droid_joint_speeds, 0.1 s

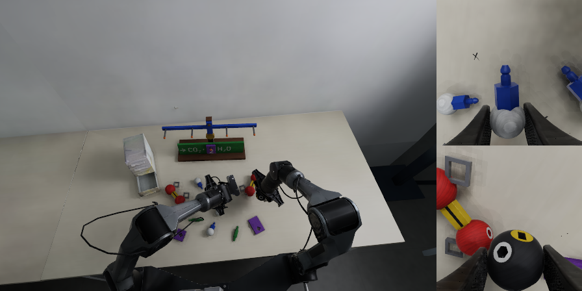R joints 12 94 -49 11 47 66, 267 -214 79, 4 15 -99, -87 -48 -11, 49. L joints -58 123 -83 25 54 0, 293 -8 56, 38 15 -91, -87 -27 -41, 29. Camera -87 -25 983, 56 -3 -83, -9 -100 -3

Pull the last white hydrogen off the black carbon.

[-0.24, -0.03, 0.13, -0.16, 0.00, 0.15, 0.95, 0.10, 0.13, -0.28, -0.28, -0.02, 0.34, 1.00]
